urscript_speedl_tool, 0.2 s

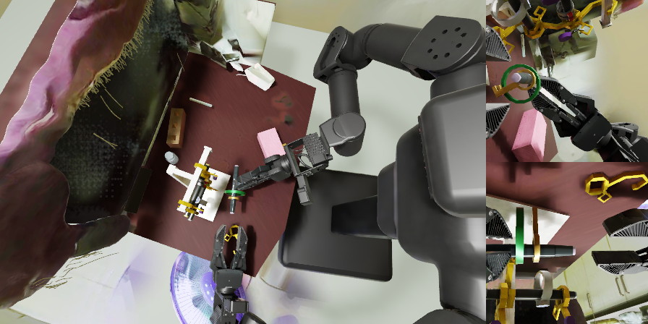R -15 741 127, -84 46 -29, -49 -87 4, 14. L -32 752 -2, 10 -2 100, 94 32 -9, 47. Camera 859, 0 97 26, 100 0 0

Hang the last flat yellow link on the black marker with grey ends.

speedl(in_tool([0.000, 0.000, 0.000, 0.00, 0.00, 0.00]), a=5) # right
rq_move(255) # right
speedl(in_tool([-0.010, 0.007, -0.006, -0.15, -0.41, 1.18]), a=5) # left
rq_move(142) # left
